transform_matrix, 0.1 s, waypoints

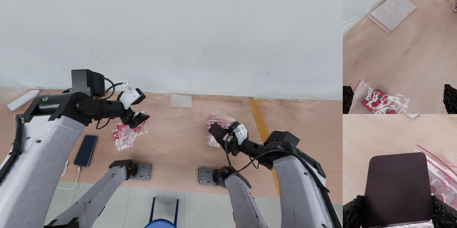R 191 -224 95, 54 51 -67, 67 -74 -1, 70. L 256 165 200, 42 -49 -76, -75 -67 2, 94. Camera 71 16 573, 42 4 -91, 7 -100 -1
right matrix: 0.502 0.674 0.542 0.191 0.445 -0.739 0.507 -0.224 0.742 -0.013 -0.670 0.095; gripper: 0.070
left matrix: 0.516 -0.746 0.420 0.256 -0.564 -0.665 -0.489 0.165 0.645 0.015 -0.764 0.200; gripper: 0.094

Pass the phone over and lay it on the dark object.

right matrix: 0.295 0.884 0.363 0.215 0.538 -0.468 0.701 -0.153 0.789 -0.012 -0.614 0.111; gripper: 0.060
left matrix: 0.271 -0.925 0.265 0.253 -0.630 -0.379 -0.678 0.124 0.728 0.017 -0.686 0.175
